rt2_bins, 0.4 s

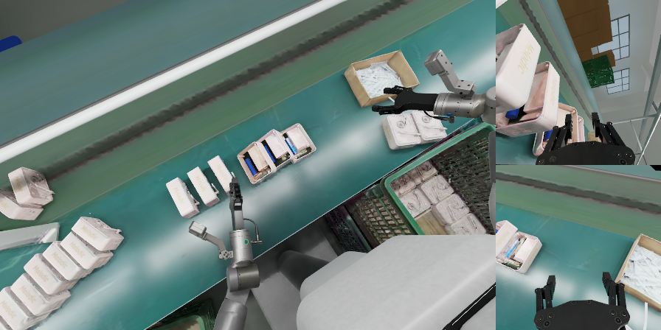R 355 -434 202, 73 31 -61, 37 -93 -3, 72. L 370 83 139, 91 -39 -11, 0 -26 96, 30. Camera 218 123 815, 26 -15 -95, -51 -86 0

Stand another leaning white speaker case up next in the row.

0 128 128 128 128 128 128 0 146 70 126 193 127 124 150
